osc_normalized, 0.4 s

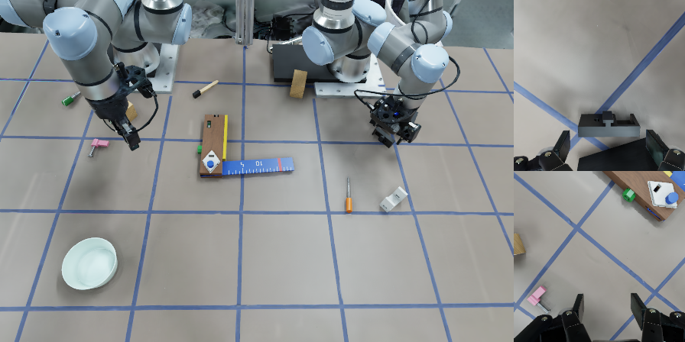R 419 -286 152, 0 0 -100, 76 65 0, 59. L 297 447 31, -8 11 -99, -77 -64 0, 87. Camera 891 -2 803, -51 5 -86, 1 100 5

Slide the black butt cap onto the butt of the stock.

[0.000, 0.000, 0.000, 0.000, 0.000, 0.000, -0.36, 0.001, 0.001, -0.019, 0.000, 0.000, 0.000, -0.99]
